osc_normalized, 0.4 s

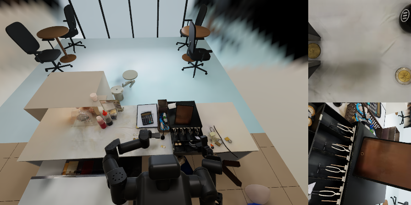R 366 -321 162, 81 23 -55, 28 -96 1, 107. L 419 102 16, 0 0 -100, -100 -1 0, 33. Camera -89 47 1243, 64 -2 -77, -4 -100 0

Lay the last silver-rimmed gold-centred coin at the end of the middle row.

[0.000, 0.000, 0.000, 0.000, 0.000, 0.000, -1.00, -0.010, -0.051, 0.099, 0.004, 0.003, -0.017, 0.30]
